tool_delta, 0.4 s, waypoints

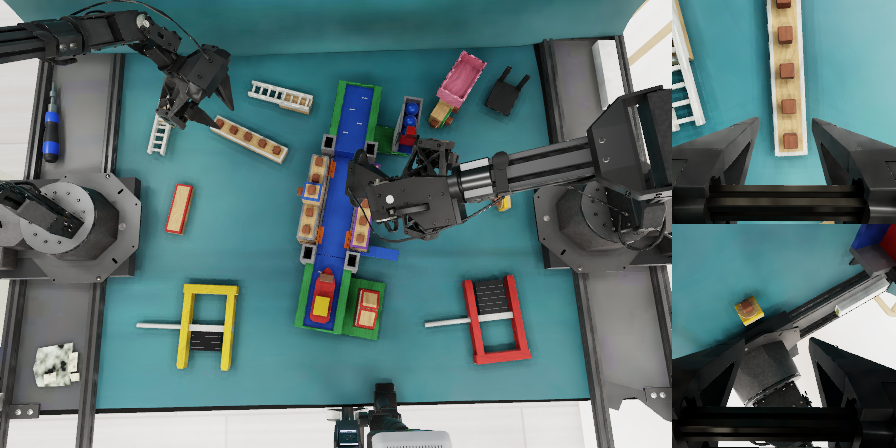R 191 676 211, 63 70 33, 10 -49 86, 49. L -216 735 364, 40 89 -23, -49 0 -87, 40. Camera 800, 0 98 21, 100 0 0

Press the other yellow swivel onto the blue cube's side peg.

R461483574533484453501 L500500501500500500502
